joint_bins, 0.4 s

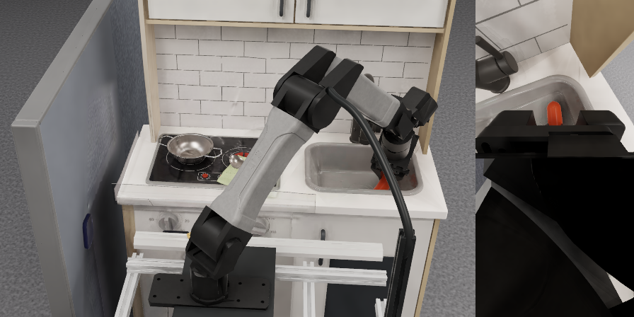R joints -46 135 94 -16 -21 -17, 403 -342 33, 61 -12 -78, -34 -93 -13, 18. Camera -828 -105 914, 82 6 -56, 7 -100 0

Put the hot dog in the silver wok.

118 100 116 114 126 126 15
